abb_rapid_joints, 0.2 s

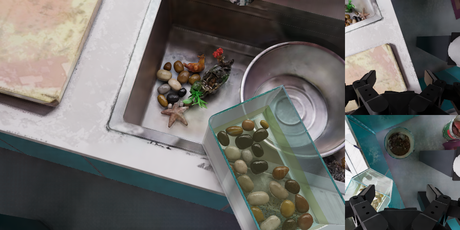R joints 0 -40 1 -154 0 114 45, 333 -306 500, -1 -1 -100, -100 0 1, 85. L joints 0 -40 1 -153 0 111 46, 326 311 502, -4 -1 -100, -100 -1 4, 85. Camera 297 -77 1031, 24 17 -96, 59 -81 0
T_ROB_R: MoveAbsJ [-0.3,-39.6,0.7,-153.7,-0.4,113.7,45.2], vmax, fine, tool0;
T_ROB_R: g_MoveTo 85.0;
T_ROB_L: MoveAbsJ [0.3,-39.6,0.9,-153.1,0.0,111.5,45.7], vmax, fine, tool0;
T_ROB_L: g_MoveTo 85.0;

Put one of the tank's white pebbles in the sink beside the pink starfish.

T_ROB_L: MoveAbsJ [-0.1,-39.1,0.1,-152.8,-0.7,111.7,44.0], vmax, fine, tool0;
